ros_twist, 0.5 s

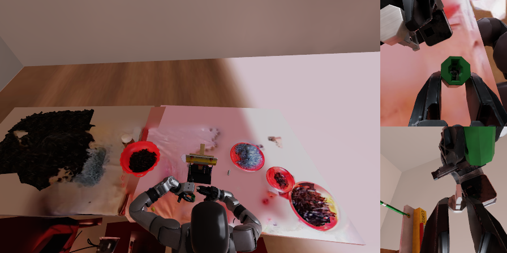R 237 26 159, 7 92 39, -90 -11 42, 17. L 201 56 112, -23 -70 -68, -97 20 12, 21. Camera -116 58 1077, 65 3 -76, 6 -100 1

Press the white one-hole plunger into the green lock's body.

right_twist: {linear: {x: -0.001, y: 0.000, z: 0.000}, angular: {x: 0.00, y: 0.00, z: -0.01}}
right_gripper: {position: 0.003}
left_twist: {linear: {x: 0.032, y: -0.041, z: 0.001}, angular: {x: 0.08, y: 0.51, z: 0.55}}
left_gripper: {position: 0.010}
